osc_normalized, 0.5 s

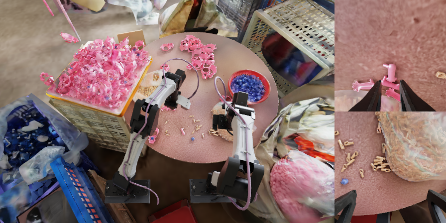R 261 -269 139, 25 -2 -97, -10 -99 -1, 89. L 428 -23 40, 0 -1 -100, -95 31 0, 23. Camera -101 -11 975, 47 2 -88, -1 -100 -2

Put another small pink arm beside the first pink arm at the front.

[0.000, 0.000, 0.000, 0.000, 0.000, 0.000, -0.99, 0.056, 0.011, 0.067, -0.081, -0.055, 0.578, 0.49]
